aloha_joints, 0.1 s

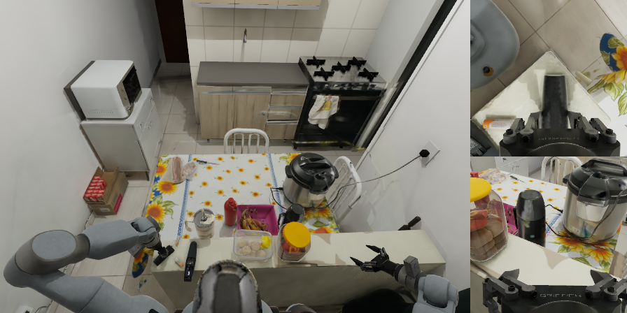R joints -131 37 109 93 39 -22 -75, 295 -586 301, 71 38 -60, 48 -88 2, 102. L joints 93 45 -27 -123 73 -36 -5, 348 305 171, 7 -7 -99, 64 77 -1, 41. Camera -101 3 1313, 70 -4 -72, -3 -100 3
[1.622, 0.794, -0.464, -2.145, 1.267, -0.630, -0.090, 0.40, -2.294, 0.640, 1.905, 1.617, 0.673, -0.378, -1.303, 1.00]

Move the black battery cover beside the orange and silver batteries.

[1.625, 0.812, -0.457, -2.144, 1.261, -0.616, -0.094, 0.23, -2.294, 0.640, 1.905, 1.617, 0.673, -0.378, -1.303, 1.00]
